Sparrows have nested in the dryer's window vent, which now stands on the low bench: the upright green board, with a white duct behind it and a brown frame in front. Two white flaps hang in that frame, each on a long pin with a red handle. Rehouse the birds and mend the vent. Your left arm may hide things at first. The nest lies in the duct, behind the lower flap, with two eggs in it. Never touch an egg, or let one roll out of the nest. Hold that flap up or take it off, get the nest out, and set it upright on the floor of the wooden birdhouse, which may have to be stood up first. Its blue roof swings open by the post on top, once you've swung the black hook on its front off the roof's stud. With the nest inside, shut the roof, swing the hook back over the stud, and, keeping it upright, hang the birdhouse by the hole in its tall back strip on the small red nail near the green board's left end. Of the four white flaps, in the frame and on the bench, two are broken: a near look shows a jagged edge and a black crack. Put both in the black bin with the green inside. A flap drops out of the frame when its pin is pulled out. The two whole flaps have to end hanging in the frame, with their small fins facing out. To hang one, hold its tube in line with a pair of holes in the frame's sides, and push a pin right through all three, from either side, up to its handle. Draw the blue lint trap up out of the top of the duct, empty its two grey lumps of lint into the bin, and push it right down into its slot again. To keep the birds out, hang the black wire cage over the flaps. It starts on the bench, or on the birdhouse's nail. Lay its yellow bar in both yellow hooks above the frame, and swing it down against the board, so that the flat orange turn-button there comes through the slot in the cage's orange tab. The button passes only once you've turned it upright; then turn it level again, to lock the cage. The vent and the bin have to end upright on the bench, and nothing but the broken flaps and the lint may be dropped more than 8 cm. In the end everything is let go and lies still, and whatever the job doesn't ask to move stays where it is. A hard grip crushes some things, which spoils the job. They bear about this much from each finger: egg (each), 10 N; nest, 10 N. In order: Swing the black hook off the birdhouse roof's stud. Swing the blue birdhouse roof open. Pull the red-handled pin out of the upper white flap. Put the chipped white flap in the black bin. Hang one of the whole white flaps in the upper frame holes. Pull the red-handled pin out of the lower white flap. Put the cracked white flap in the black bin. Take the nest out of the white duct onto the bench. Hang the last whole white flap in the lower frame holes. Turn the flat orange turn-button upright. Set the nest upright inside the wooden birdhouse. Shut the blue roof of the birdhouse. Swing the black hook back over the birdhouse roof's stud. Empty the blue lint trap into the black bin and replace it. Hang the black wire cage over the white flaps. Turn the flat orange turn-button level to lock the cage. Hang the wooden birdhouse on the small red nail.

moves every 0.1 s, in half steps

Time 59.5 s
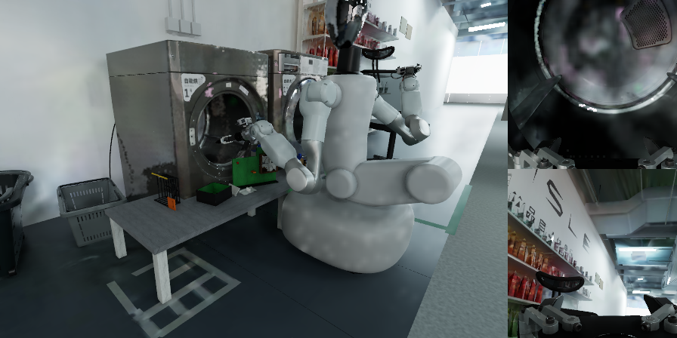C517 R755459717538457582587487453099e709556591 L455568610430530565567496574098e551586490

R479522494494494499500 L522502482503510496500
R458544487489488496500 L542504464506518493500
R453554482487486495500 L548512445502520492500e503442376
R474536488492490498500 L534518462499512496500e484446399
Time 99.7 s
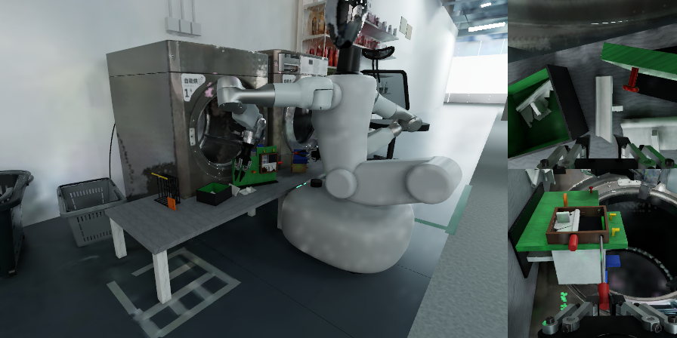C517 R561589628401500515500400500014e714541615 L478611566473594479572535560029e475505501

L510506512e493464543
L500496520498504502500
L498492518
L501498506
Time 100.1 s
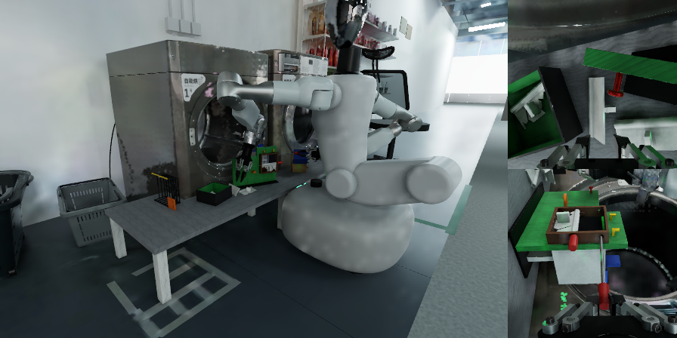C517 R561589628401500515500400500014e714541615 L479612568473594477573535559029e474501508

hold
hold
L492520498491496492500
L485534495486492489500
L484530497489492494500
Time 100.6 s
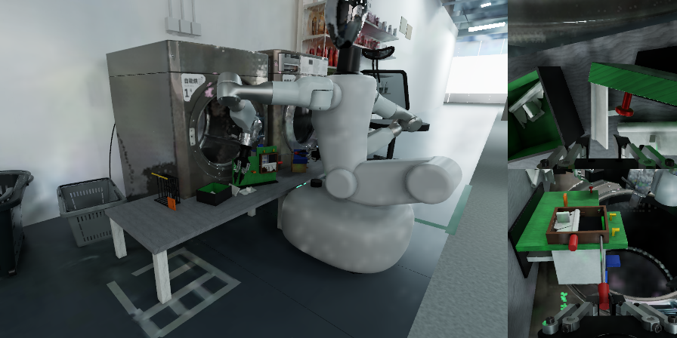C517 R561589628401500515500400500014e714541615 L477615568478593471572535559029e474501511

L495528495495498495500e498476540
L497528493e501468537
L485510501497500504500
L487504505
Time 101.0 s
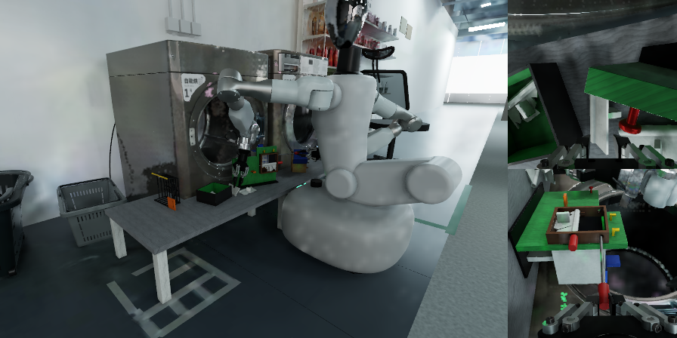C517 R561589628401500515500400500014e714541615 L476620566480593469572535559029e474497517

L491508496
L494510491e502478511
L495512487e501472513
L487502495
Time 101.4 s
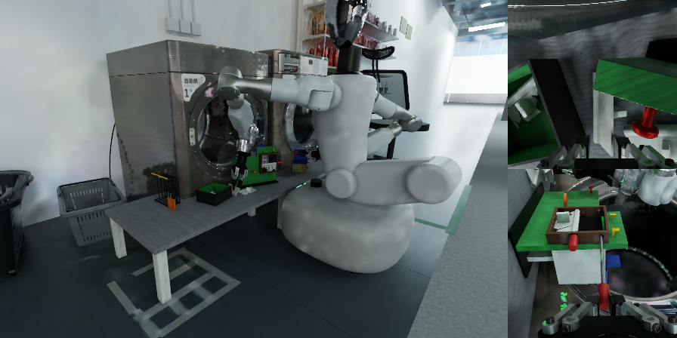C517 R561589628401500515500400500014e714541615 L475622564481593468572535559029e474495518

L484500501
L493502496
L498502498500500500472e501486504
L500500498500500498472e501486506
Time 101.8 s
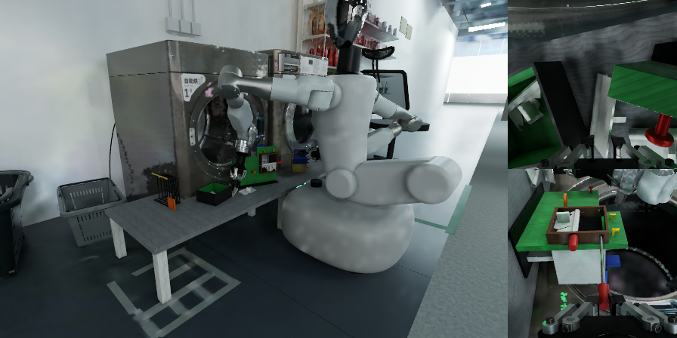C517 R561589628401500515500400500014e714541615 L473623563480593468572536559012e474494518

L497496504502500500481
L503500505502500500495
hold
hold
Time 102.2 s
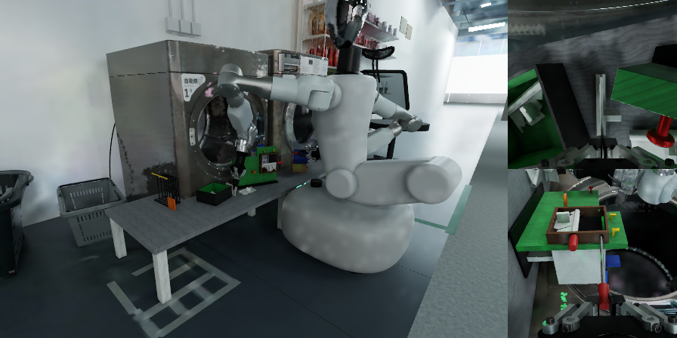C517 R561589628401500515500400500014e714541615 L473622564480593469572535559003e474493519

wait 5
L507480497505502503498
L513460495511504506498
L513454497515502505498
L512458500520498504498
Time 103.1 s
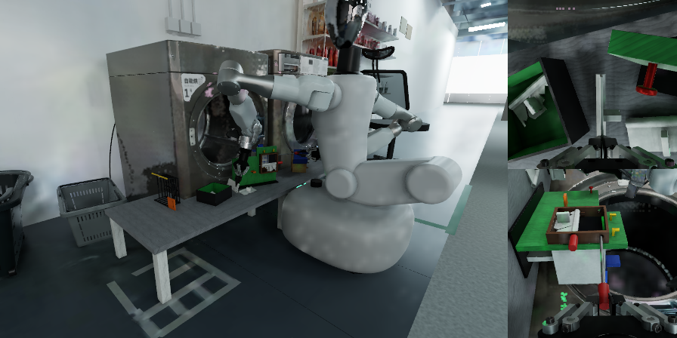C517 R561589628401500515500400500014e714541615 L477617563476594477573533560003e475490511

L514470501520492500498e511480435
L516480503522490494498e513486435
L512480509527488495498
L518478510532486494498
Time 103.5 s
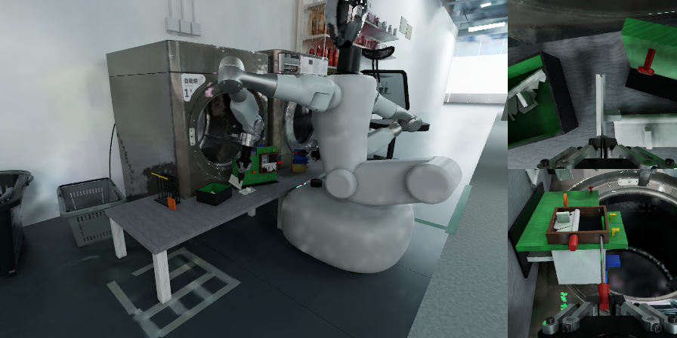C517 R561589628401500515500400500014e714541615 L480614565479597489570522567003e477489499

L527480506535484491498
L527478506537482489498
L530478504537482489498
L527478506537482491498
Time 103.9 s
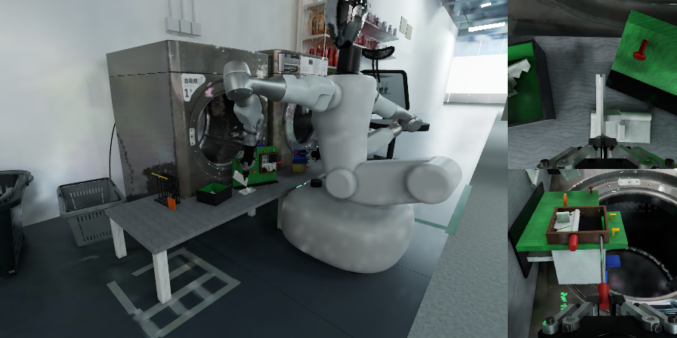C517 R561589628401500515500400500014e714541615 L488610567487598515564497577003e486496474

L529480506537482489498
L529480506535480489498
L528480504535480489498
L529480506537482489498
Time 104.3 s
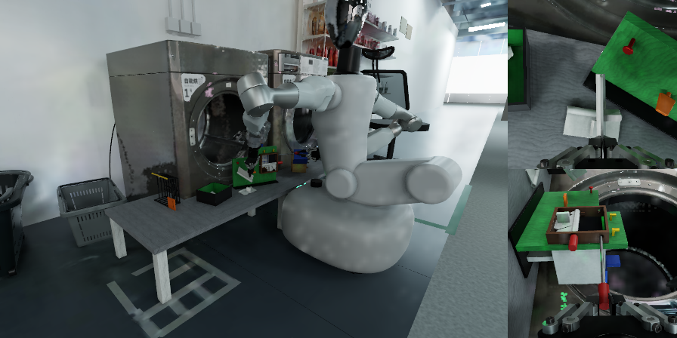C517 R561589628401500515500400500014e714541615 L494606570491592538556473579003e502506455

L530482502537480487498
L533486499535480487498
L531488498533480487498e607526436
L533488499533480487498e600512449
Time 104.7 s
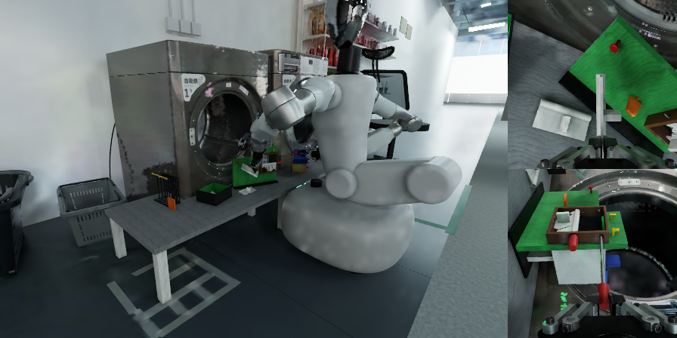C517 R561589628401500515500400500014e714541615 L501601573492579561545448573003e522514441

L534492493533482488498
L536492493533482488498
L532492494531482486498
L529490496531482486498
